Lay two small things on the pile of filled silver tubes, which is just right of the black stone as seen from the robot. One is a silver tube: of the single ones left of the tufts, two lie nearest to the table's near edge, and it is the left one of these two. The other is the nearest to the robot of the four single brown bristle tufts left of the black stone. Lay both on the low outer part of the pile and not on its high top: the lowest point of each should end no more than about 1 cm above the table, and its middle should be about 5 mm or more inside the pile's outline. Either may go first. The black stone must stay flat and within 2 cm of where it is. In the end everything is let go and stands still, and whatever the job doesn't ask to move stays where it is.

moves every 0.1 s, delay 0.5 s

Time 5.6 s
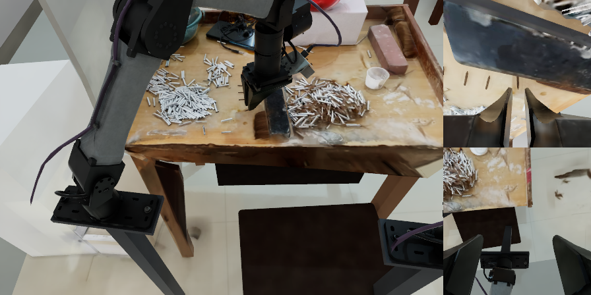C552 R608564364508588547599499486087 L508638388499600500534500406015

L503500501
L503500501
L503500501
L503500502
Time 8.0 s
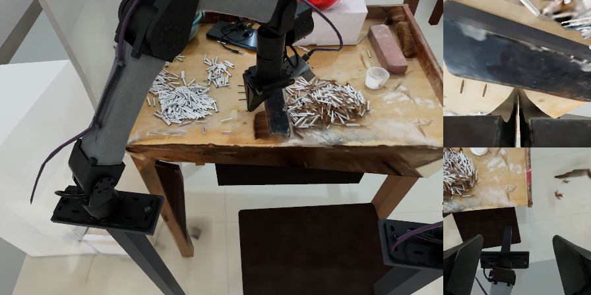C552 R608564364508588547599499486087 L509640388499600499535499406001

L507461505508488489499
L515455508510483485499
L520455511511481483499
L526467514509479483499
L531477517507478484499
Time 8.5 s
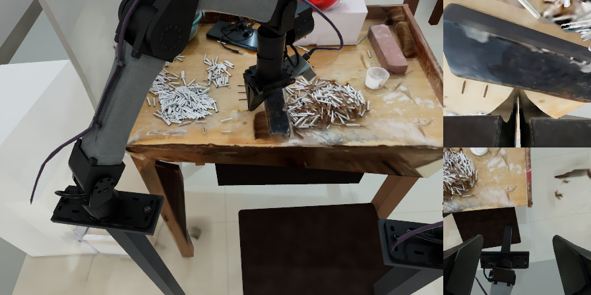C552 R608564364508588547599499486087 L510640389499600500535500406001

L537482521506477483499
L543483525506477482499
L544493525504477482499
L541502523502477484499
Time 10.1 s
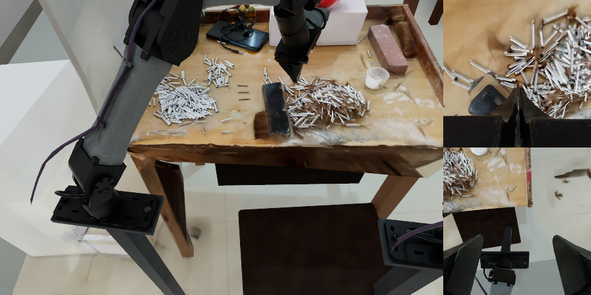C552 R608564364508588547599499486087 L537631404531592525581488443001

L509505503
L508503503
L508500503
L508498502
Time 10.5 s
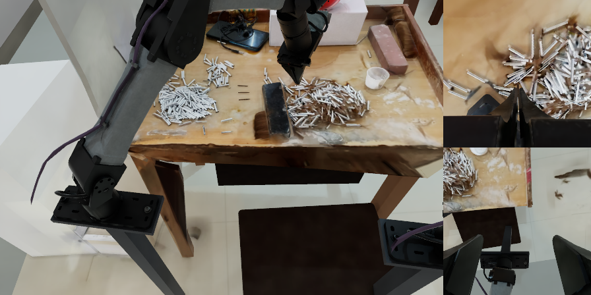C552 R608564364508588547599499486087 L539634406531592525582488444001

L507498502
L507498502
L507499501
L506499501
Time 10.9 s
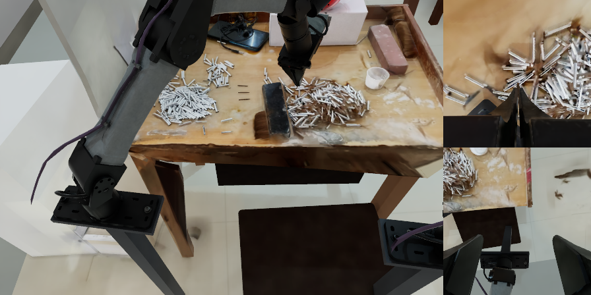C552 R608564364508588547599499486087 L539636406530592525582488444001

L504499501
L502500501
hold
hold
hold
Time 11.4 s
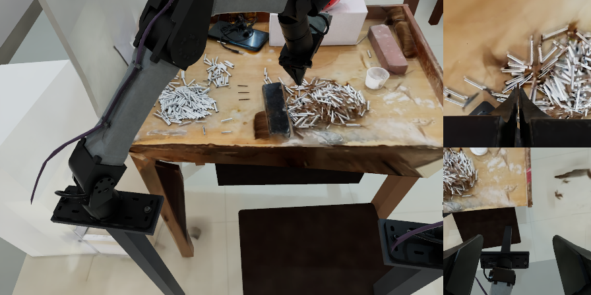C552 R608564364508588547599499486087 L541636406532591526582487444001

hold
L499500500499500501514
L499500500499500501508
L498500499499500501506
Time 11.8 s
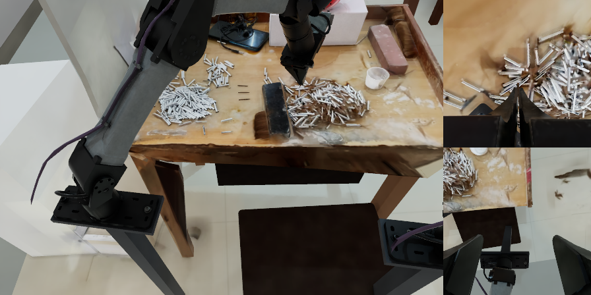C552 R608564364508588547599499486087 L542635407533591526582487444001

L496501497
L495501497
L495501497
L496501497
L498495499500500500500
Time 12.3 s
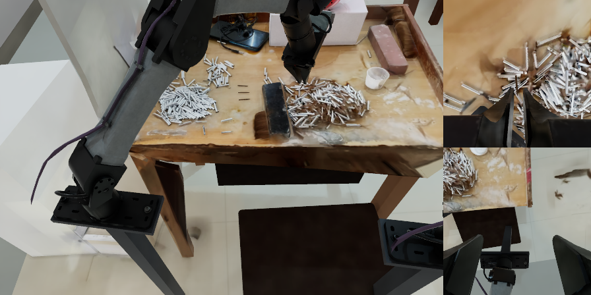C552 R608564364508588547599499486087 L542635407533590527581487444011

L500489500501500499500
L497477499502500497500
L494465497503500496500
L482460491502497497500
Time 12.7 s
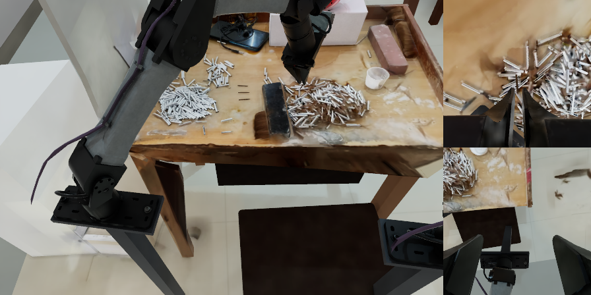C552 R608564364508588547599499486087 L542635407533591526582487444009

L472455485500494497500
L478460489501495496500
L474470489499492497516
L468482488497490499516
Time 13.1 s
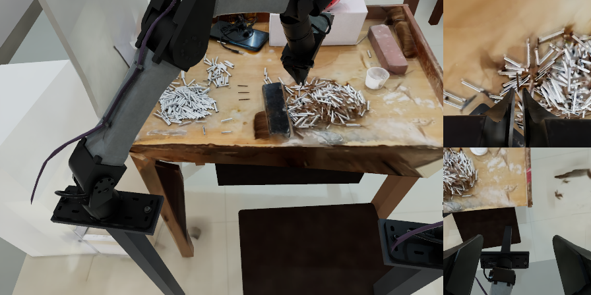C552 R608564364508588547599499486087 L541636406532591526582487444009

L467488488496490500510
L466486488497489499500
L466483486497488498500
L467483486497488498500
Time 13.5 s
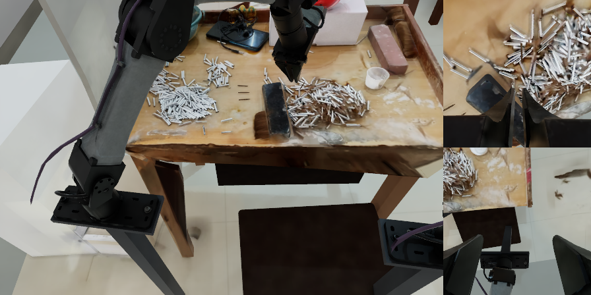C552 R608564364508588547599499486087 L535628401531592525583486446011

L467483487498487498500
L465485486498486498500
L465487485497487499500
L464487486498486498500
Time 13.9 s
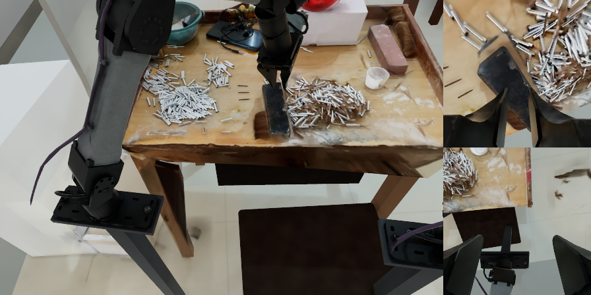C552 R608564364508588547599499486087 L524629396525595521589487455024

L463488485498485498500
L464490483498486498500
L465490484499486498500
L464491484499485498500
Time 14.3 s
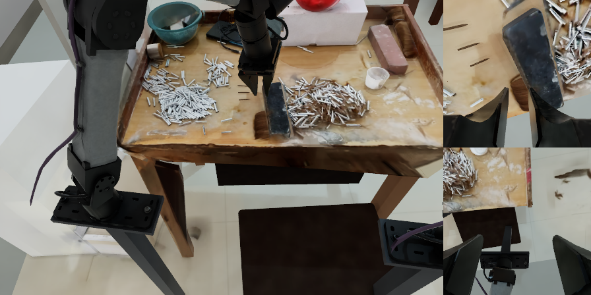C552 R608564364508588547599499486087 L513628390520596518594487467024

L467492486499486498500
L467497486499485499500
L466502484497484500500
L466505483497485500500
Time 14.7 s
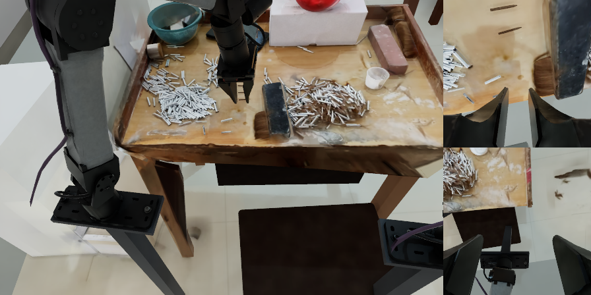C552 R608564364508588547599499486087 L501628384516597516597487481024

L473511488496487502500
L481513492495490503500
L486516495495492503500
L488517495495494503500
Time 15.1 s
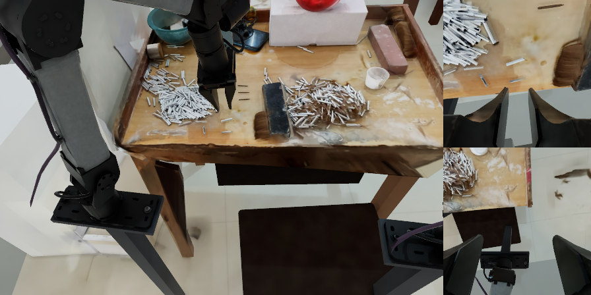C552 R608564364508588547599499486087 L490628378513598514599488495024

L489519494494496504500
L492517496495497504500
L494515497496498503500
L494512498497498503500
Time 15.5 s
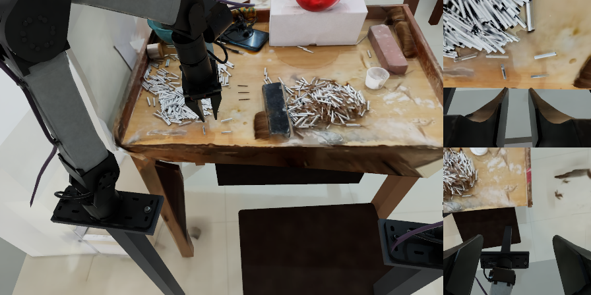C552 R608564364508588547599499486087 L483631374509599510599491508024

L495508499
L496507500498499501500
L497507500
L497509501498499502500
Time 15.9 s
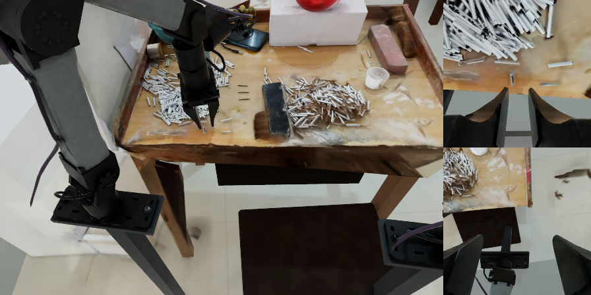C552 R608564364508588547599499486087 L480636373504600504599496512024

L498508501
L498506501
L499503502
L500503502
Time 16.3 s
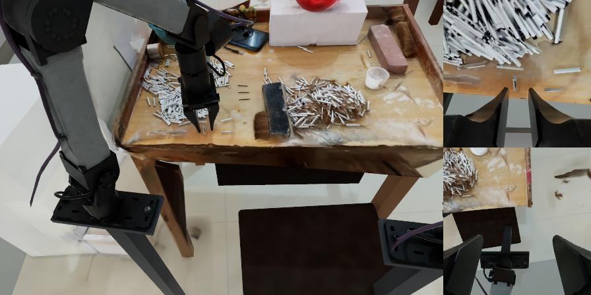C552 R608564364508588547599499486087 L480639372502600502599498513024

L500503502
L500503502
L500503502
L500503502
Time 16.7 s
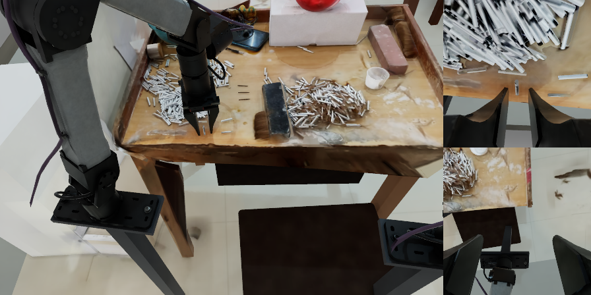C552 R608564364508588547599499486087 L479640372500600500599500513024

L499503501
L499503501499499500475
L499503501499499500475
L498503500499500501488
L497503499
L497503499
L496503499
L497493500503500499498
L498484500506500497498
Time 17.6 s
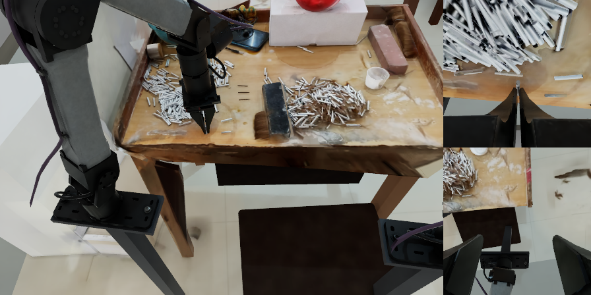C552 R608564364508588547599499486087 L480640373502600500599498513003

L505469503511501493498
L512454506515502490497
L525456511514504490498
L534465513510506493498
L536476513506506496497
L537485514504506498497
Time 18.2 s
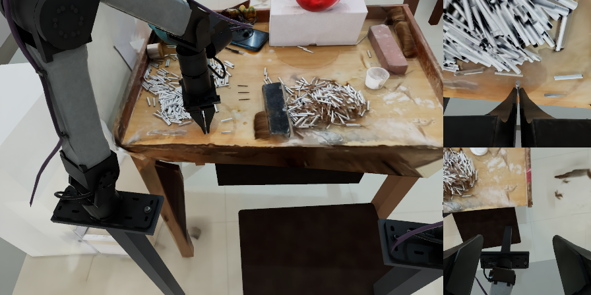C552 R608564364508588547599499486087 L480640373503600501599497514003

L534493511501505500497
L527494507500504501497
L529493508501504501497
L532492509501504500497
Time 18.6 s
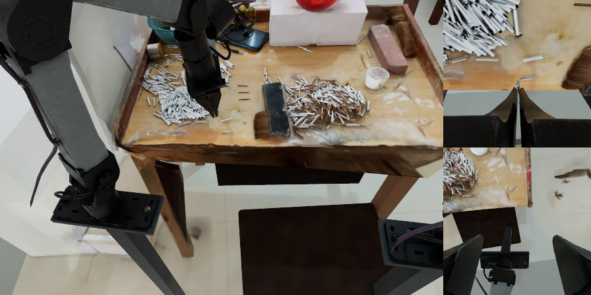C552 R608564364508588547599499486087 L488629377513598513598485509003

L530492508501503500497
L532493508501503500497
L532493508501503499497
L530493508502503499497
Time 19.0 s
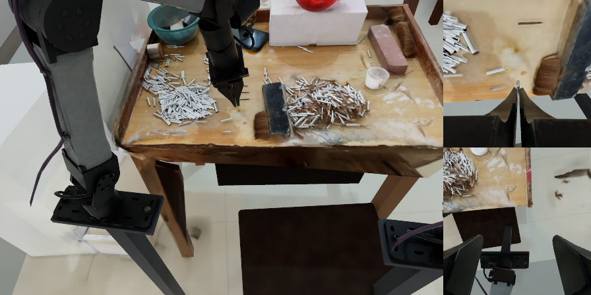C552 R608564364508588547599499486087 L500628383516598515598483504003

L532494508502503499497
L534493509502503499497
L531493508502503499497
L532494507502502498497
